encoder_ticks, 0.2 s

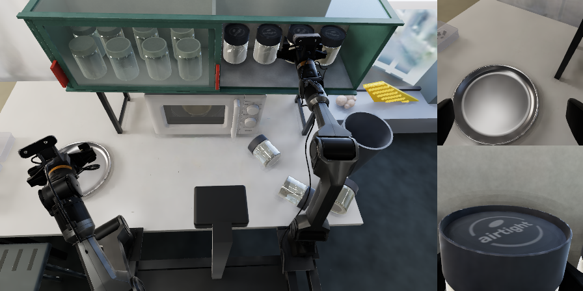R joints -4 108 -90 -7 -14 7, 594 -305 363, 100 0 1, 0 -100 0, 85. L joints 38 31 -44 0 50 0, 165 406 290, 71 45 -55, 55 -84 1, 98. Camera -197 -5 918, 54 -3 -84, -1 -100 2
2006,3280,1029,1963,1888,2130,85,2478,2403,1550,2049,2619,2047,98

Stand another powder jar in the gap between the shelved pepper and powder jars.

2002,3287,1031,1951,1880,2141,80,2478,2403,1550,2049,2619,2047,99
